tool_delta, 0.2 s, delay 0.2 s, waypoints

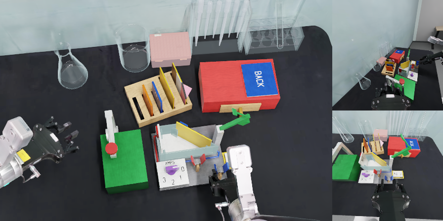R 140 977 287, -12 66 74, 99 0 16, 43. L -210 851 344, 63 42 65, 66 16 -74, 17. Camera 1084, 0 91 42, 100 0 0

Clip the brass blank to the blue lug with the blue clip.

R498499532500500500501 L500500500499501500501
